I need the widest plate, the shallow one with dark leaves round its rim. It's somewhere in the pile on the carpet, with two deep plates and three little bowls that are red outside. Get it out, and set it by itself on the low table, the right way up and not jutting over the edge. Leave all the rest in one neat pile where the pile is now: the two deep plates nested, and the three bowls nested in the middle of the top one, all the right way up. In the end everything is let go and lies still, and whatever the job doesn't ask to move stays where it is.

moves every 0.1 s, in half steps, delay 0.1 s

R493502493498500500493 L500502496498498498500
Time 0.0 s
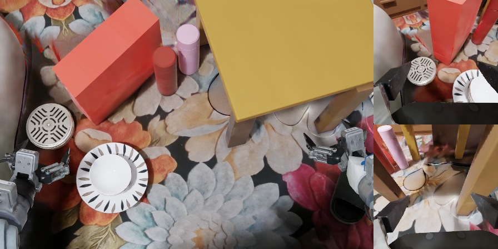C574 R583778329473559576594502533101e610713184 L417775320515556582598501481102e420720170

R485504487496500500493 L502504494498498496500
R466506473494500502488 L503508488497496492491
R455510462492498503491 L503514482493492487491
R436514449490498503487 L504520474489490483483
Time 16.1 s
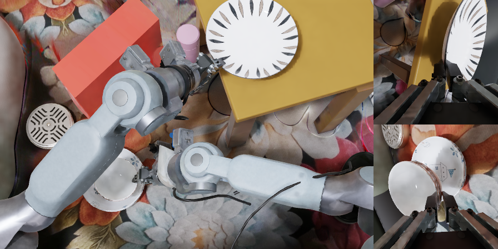C574 R463804301443582499582557501011e588715273 L526731354556566550552425541004e422716260

R484532529500490498490 L579514567498506502497
R488526523500494498490 L566510556500506502497
R499522512 L541512539
R502514506 L530508527500502500497
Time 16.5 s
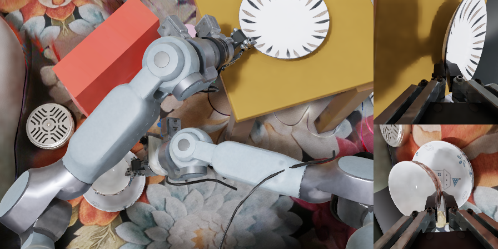C574 R460810305445583496583556505011e581715276 L541733366558567547554426539004e434712271

R502508502 L513506513e497480518
L502502504e489482513
L496500504
hold
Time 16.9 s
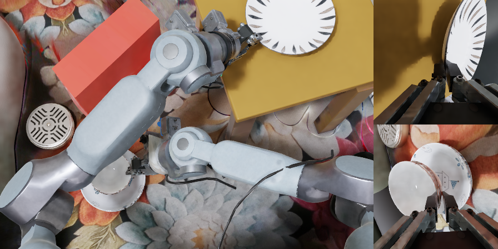C574 R460810305445583496583555505011e580715276 L542733367558567546554425539004e434710273

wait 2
R498504500 L502506500
R498510500 L502510500
R500522498 L500520498
R500534496 L500528496e486492503
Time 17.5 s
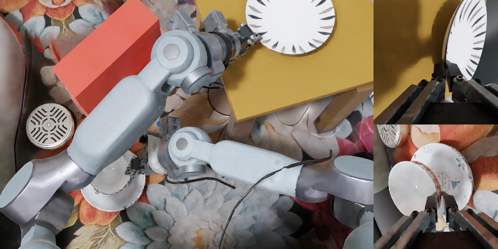C574 R460812305444583496583556506011e579716276 L542734367558566547554425538004e434710273

R502538496 L498532496500500502497e482490505
R502534498500500502490e488500503 L496530498
R502528500e491496507 L498520500
R504522504 L498518500
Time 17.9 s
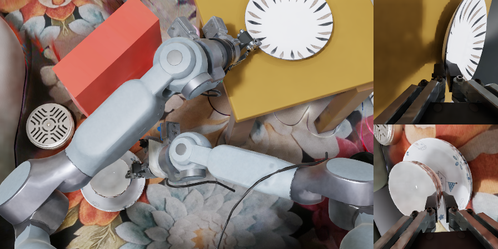C574 R460819304444582495582557506011e577717276 L542740366558567547555426538004e432710273

R500510506 L498514500
R500506506 L498510500e489488507
R502504504 L498506500e489486509
L496502504
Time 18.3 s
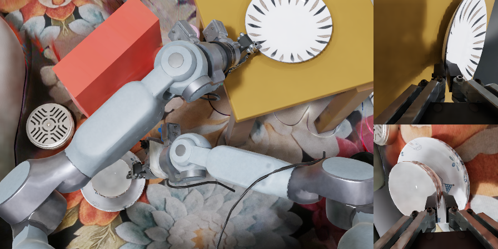C574 R460821304444582496582557506011e576717276 L542741366558567547555426538004e431709273

hold
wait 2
R500500500500500500516 L500500500500500500514
R500500500500500500516 L500500500500500500511
R502496500500500500513 L496500498500500500508
